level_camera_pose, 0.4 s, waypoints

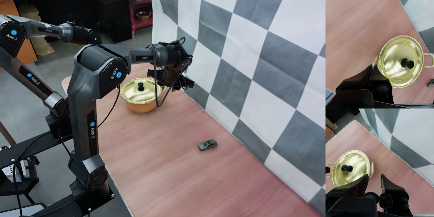R 22 521 697, -8 86 50, 97 19 -17, 33. L -186 557 759, 27 95 11, 95 -25 -17, 6. Camera 645, 0 67 74, 100 0 0
R506630424492586550597519483033 L454639440527595511595475483006

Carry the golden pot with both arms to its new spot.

R503639434491586549597518487032 L454639440527595511595475483000
